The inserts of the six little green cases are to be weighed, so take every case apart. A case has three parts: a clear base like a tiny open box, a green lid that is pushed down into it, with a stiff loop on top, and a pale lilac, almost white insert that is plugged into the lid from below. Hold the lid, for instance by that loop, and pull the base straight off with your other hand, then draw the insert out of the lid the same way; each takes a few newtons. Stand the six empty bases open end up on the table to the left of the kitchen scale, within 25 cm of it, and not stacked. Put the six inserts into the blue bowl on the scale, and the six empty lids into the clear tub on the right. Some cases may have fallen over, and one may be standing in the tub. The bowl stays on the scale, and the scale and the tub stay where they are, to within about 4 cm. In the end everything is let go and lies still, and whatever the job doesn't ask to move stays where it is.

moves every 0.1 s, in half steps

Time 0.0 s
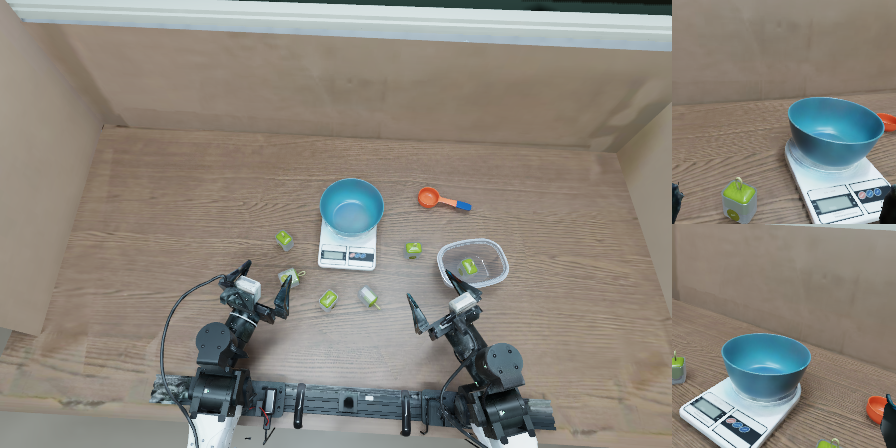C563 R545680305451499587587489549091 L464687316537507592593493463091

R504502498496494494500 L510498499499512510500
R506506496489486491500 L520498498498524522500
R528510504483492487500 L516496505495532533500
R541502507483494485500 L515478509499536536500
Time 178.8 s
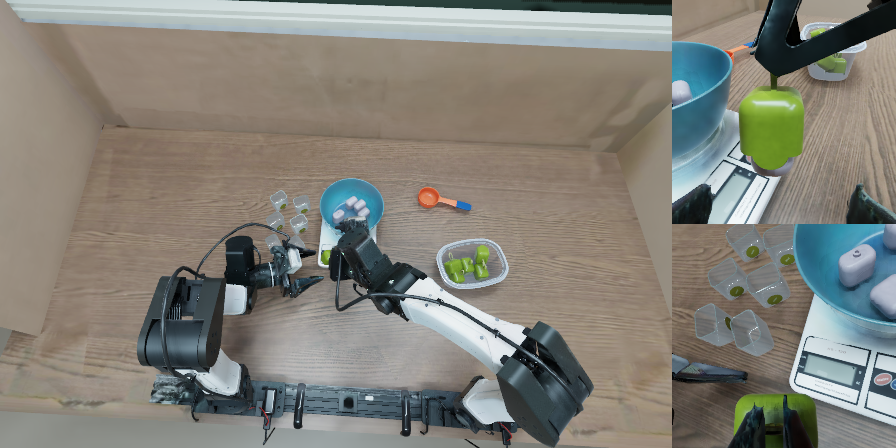C563 R498696330455568558589537526009 L489710327594523526528497404061

L528524498486494501500
L522526496486494501500
L512520499488494501500
L506514502492494501500
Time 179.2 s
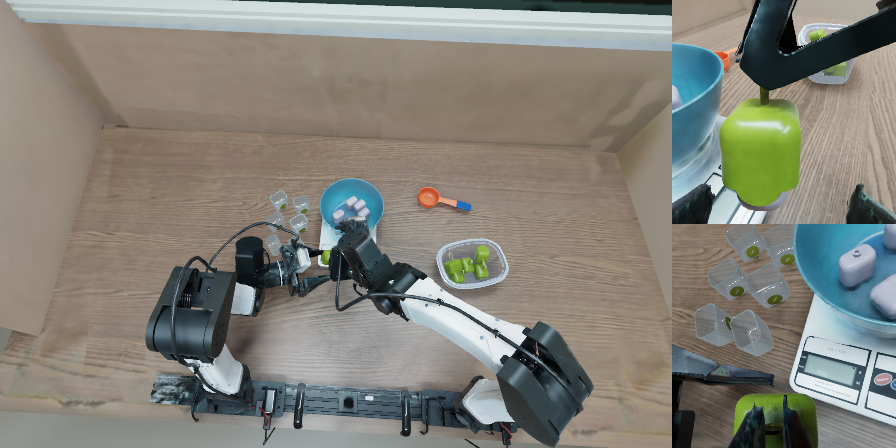C563 R498696330455568558589537526009 L493711327594523526528497404061

L504506506496494500500
L504504506498496502500
L505502508500496502500
L505502508
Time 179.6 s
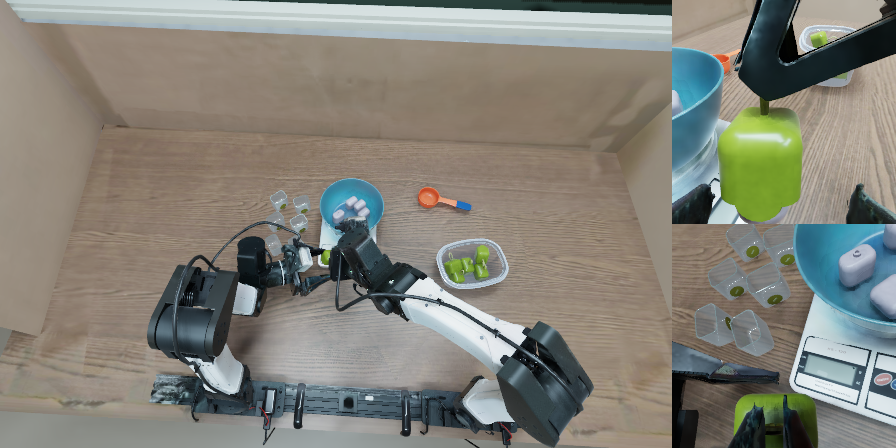C563 R498696330455568558589537526009 L494710328594523527528498404061

L503502508
L498504506
L498504506
L498504506
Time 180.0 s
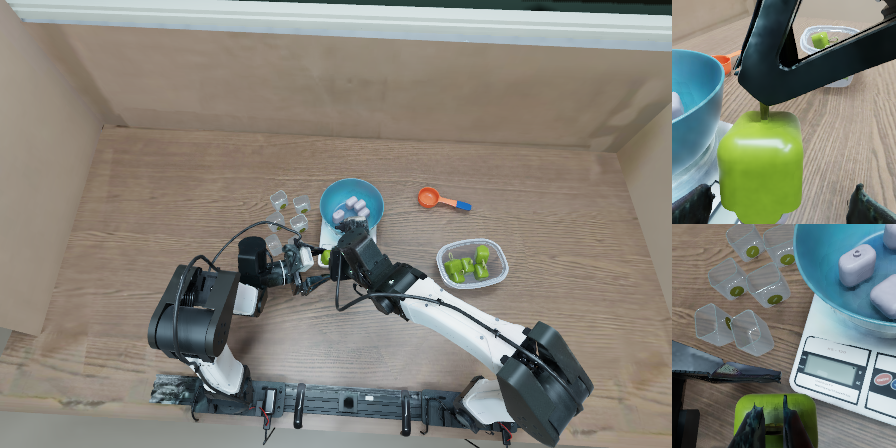C563 R498696330455568558589537526009 L495710328593523527528498404061

L498504506
L498502504
hold
hold
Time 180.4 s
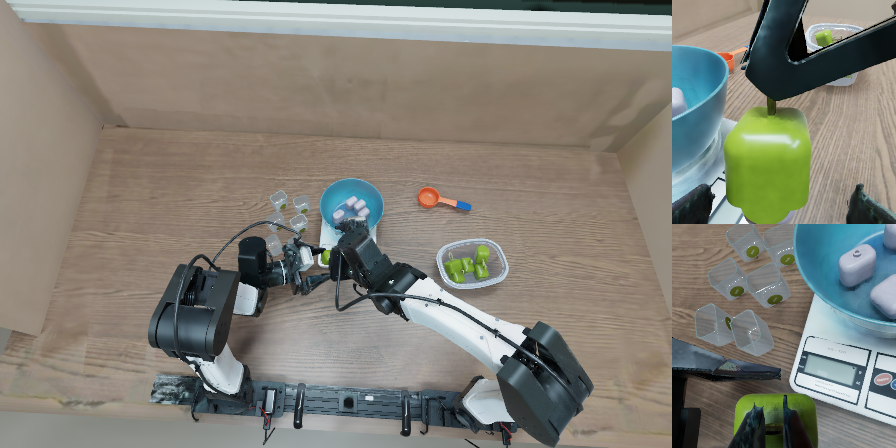C563 R498696330455568558589537526009 L494711329593523528530498404061

hold
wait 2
L500500500500500500460
L500500500500500500460
L500500500500500500461
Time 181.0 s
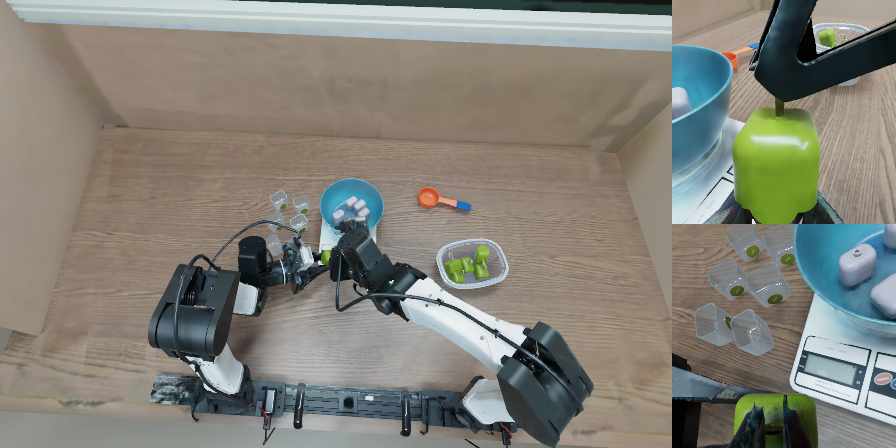C563 R498696330455568558589537526009 L494711329593524529530498405022

L502500496498502498478
L502500496498502498480
L502500496500502498480
L502500496500502500480
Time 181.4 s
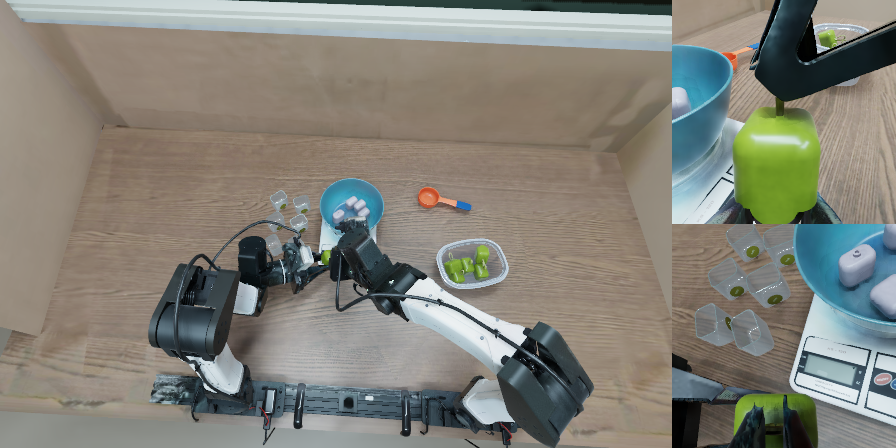C563 R498696330455568558589537526009 L494711329593523529530498405021

L502500496
L502500496
hold
hold
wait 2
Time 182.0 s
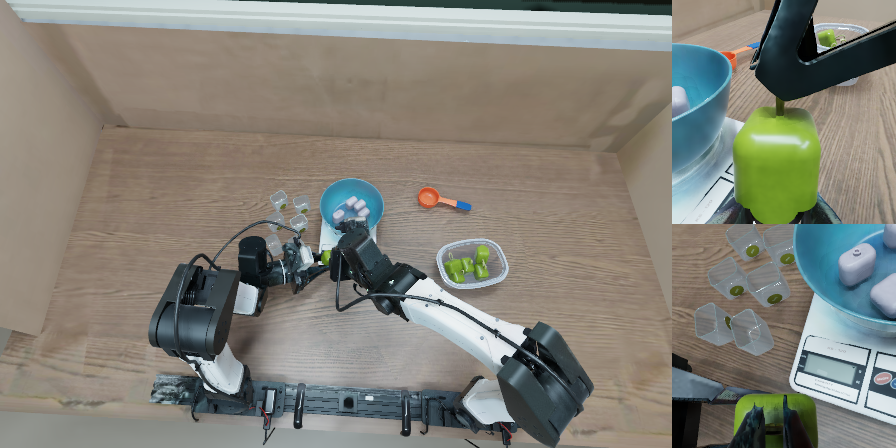C563 R498696330455568558589537526009 L494711329593524529530497405021

R501472514506502504492 L497514492494498500490
R502444524513506507492 L493532485486496503490
R506430530517508509492 L489538485484494505490
R509414533519510511492 L485546487482492505490
R511398533521508510492 L483546487484492505490
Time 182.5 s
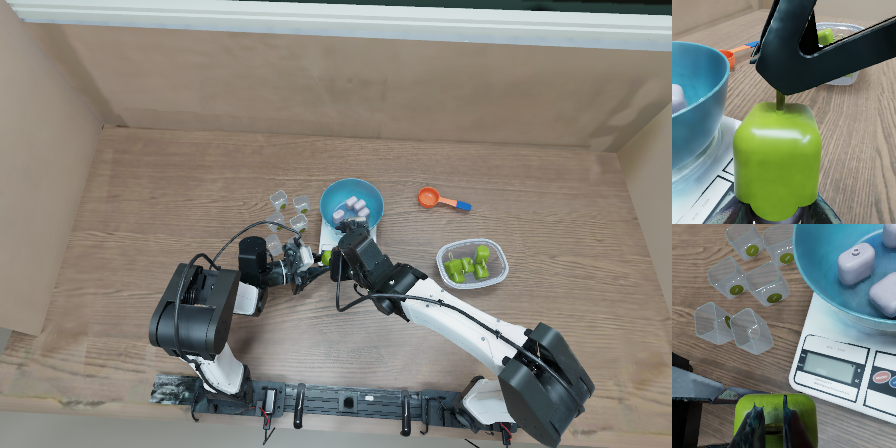C563 R498695330455567559589537525009 L494712328593524528530495405021

R515382537521506512492 L483550487484492505490
R517384535519504511492 L483540493491490507490
R524412524510502501492 L482534501496490506490
R541464511503500492492 L487506519505486510490
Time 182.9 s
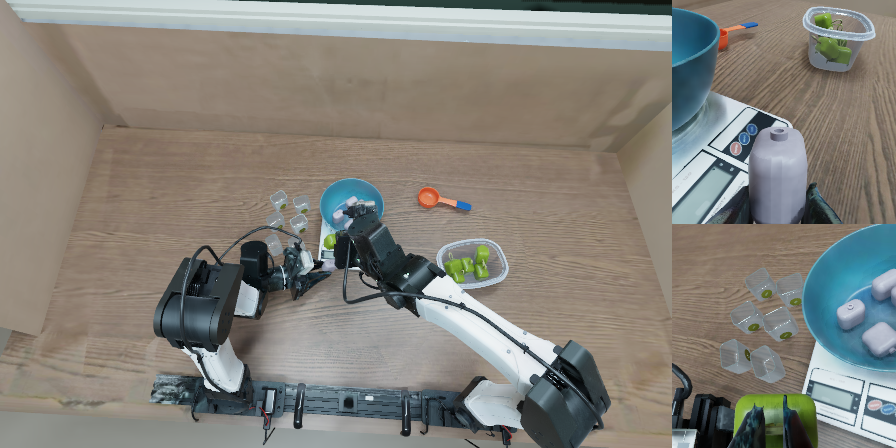C563 R501681333454562563588539526009 L494717327592527527531489405021

R556496503501500490492 L493484533509484513490
R576510498501500486492 L498458546509480517490
R589530489497500482492 L501434562514478521490
R591534489496500480492 L503428564508476525490
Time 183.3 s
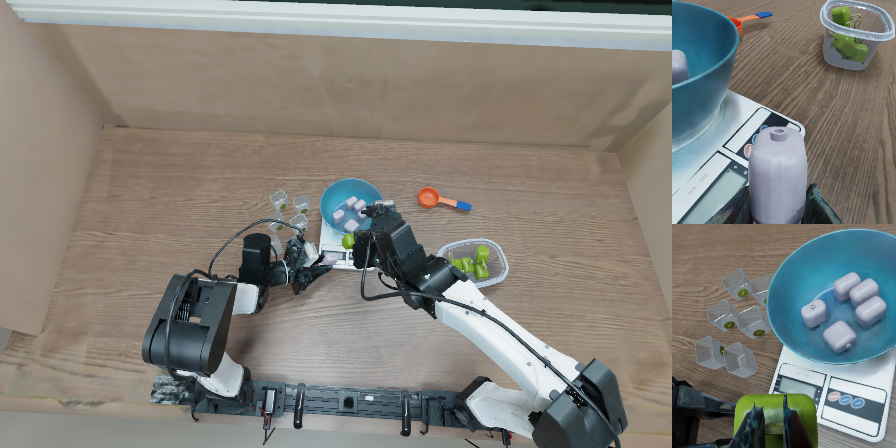C563 R512682333457564564590535525009 L494712330588536531537487408021

R589530489497498482492 L501430562502472528490
R590524491499498482492 L501432560500472530490
R589524489499498482492 L499434562499470532490
R585526487499496482492 L499446564495470533490
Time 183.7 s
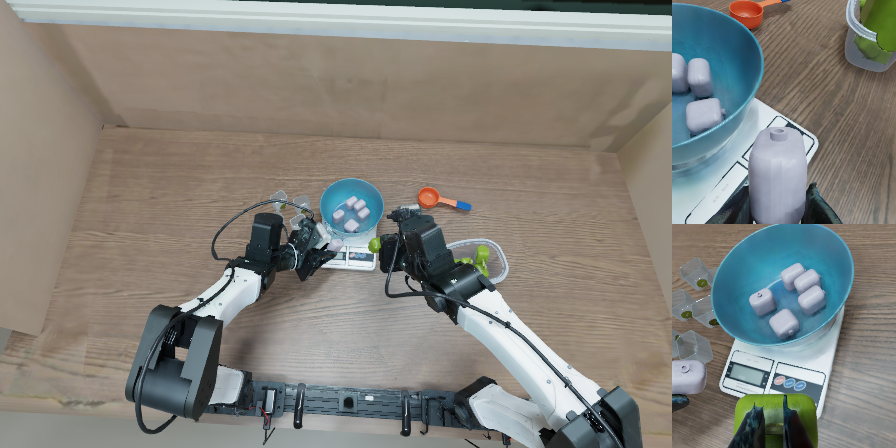C563 R524684332463566565593529523009 L496705334580550533545485412021

R585528487497496482492 L497458564491468533490
R585528487497496482492 L498466568491468533490
R585526487497496482492 L498472570489468533490
R583526485497496482492 L496482575489468533490
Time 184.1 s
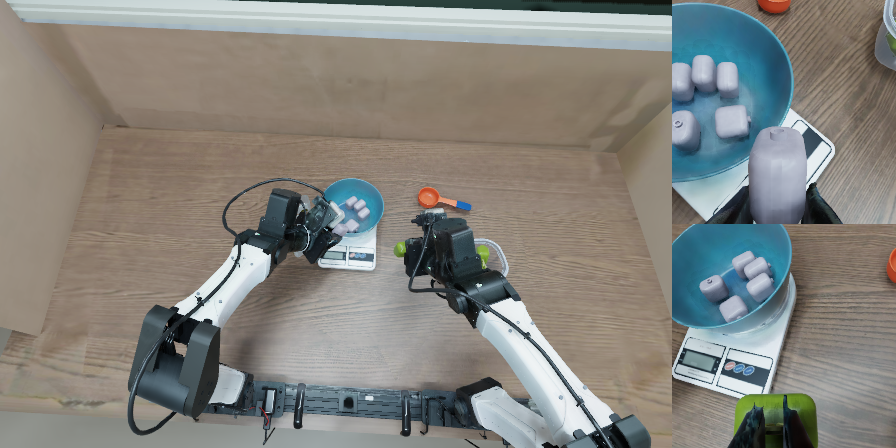C563 R538686330468569565595523522009 L499698340567566534556485418021

R583526485497494484492 L496488575487468533490
R583528485497494484492 L494492579488468531490
R581528485497494484492 L497494583488468531490
R579528484497494482492 L495500583489468533490
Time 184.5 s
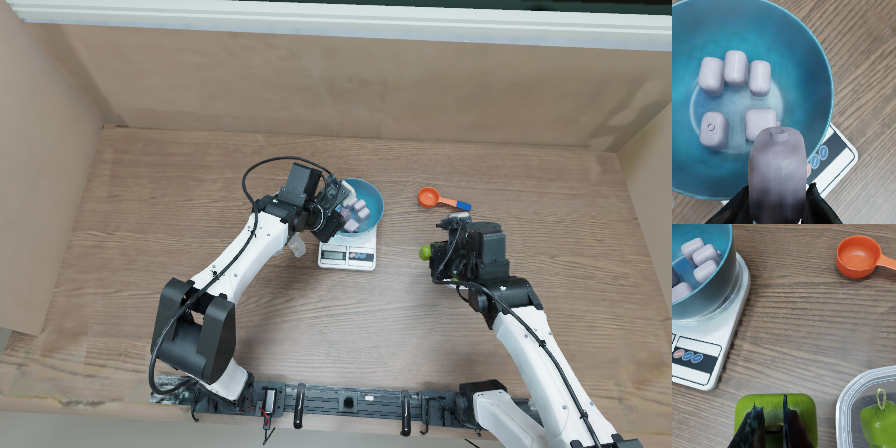C563 R554689329475572565597516520009 L501696350549581531567486427021

R579528482495494482492 L497504585489470533490
R579534482493494485492 L497504587491470533490
R579540484491494485492 L497506587491470533490
R579542484489494487492 L499510584492472531490
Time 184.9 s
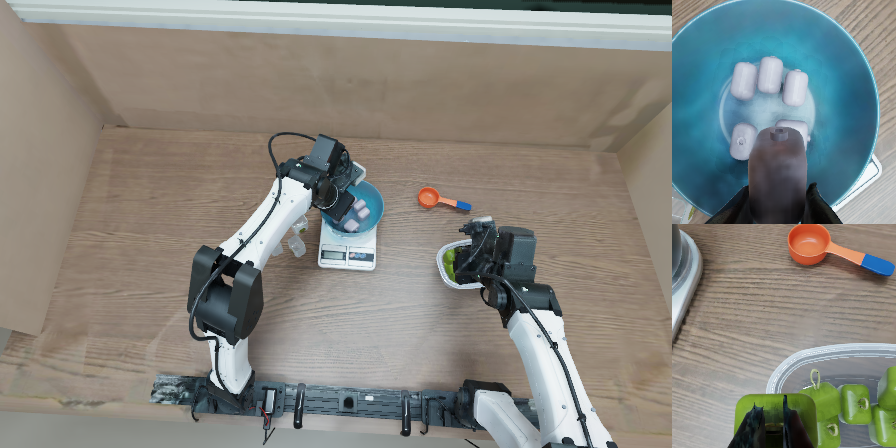C563 R568692328482574565598509518009 L503696360533591525576490436021

R579544484487494487492 L501514582492474531490
R577548482487496489492 L496526573492476527490
R577548482489498491492 L493536565496478522490
R551562482492498495492 L485556541495484518490
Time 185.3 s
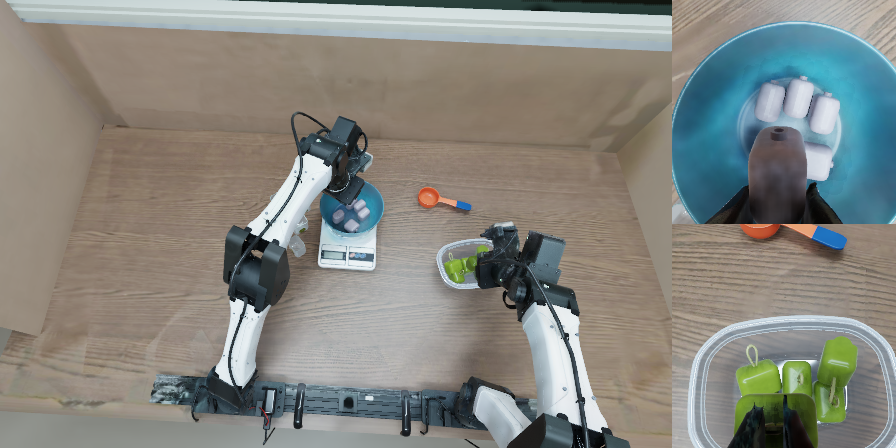C563 R582697326488577562599504515009 L505699368520596519582494443021

R527570484492496499492 L482562522497488514490
R509570483490494501492 L481562510497490512490
R505562486492496503492 L480558506497492512490
R503552490494496502492 L480554504497492510490
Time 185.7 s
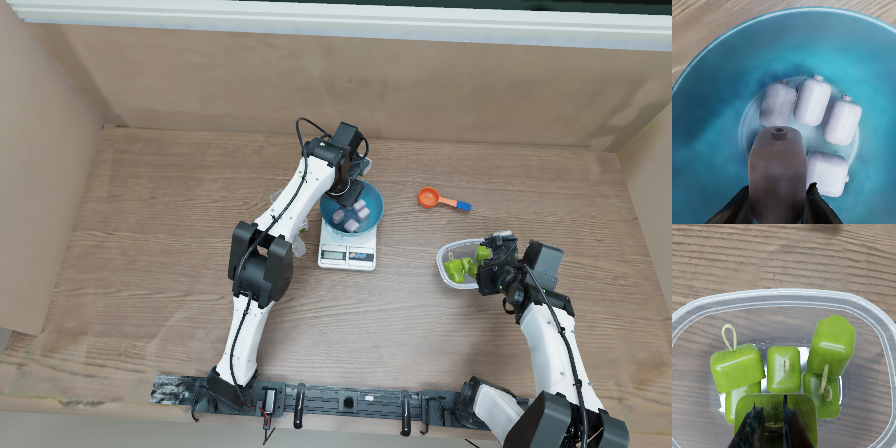C563 R584706325487578561599503517009 L504705369518597518583495444021

R501546488494498502492 L482550505499494510490
R501542488494500502492 L482548505499494510490
R501538490494500502492 L484542505499494510490
R501536490492500503492 L484538505499494510490
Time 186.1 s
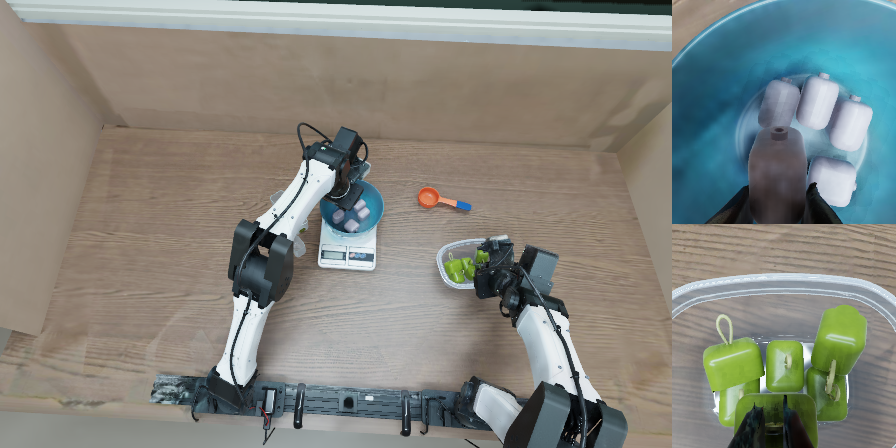C563 R584710325487578561598502518009 L504709369517597517583496445021

R504526496496500502492 L487536511501494508490
R506518502500500500492 L489534515502494506490
R508514503502500500492 L489534515502494506490
R506518498 L487534509501494508490
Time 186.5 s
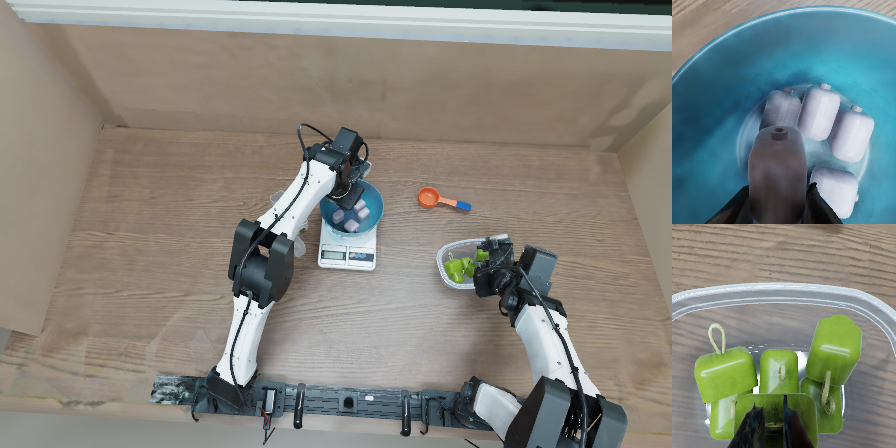C563 R584710327488576564598501518009 L505709370518596520583496444021

R503520492 L485532507501494508490
R503520490 L484530505499494508490
R503518492 L484528505499494508490
R503518492 L484526505499494508490
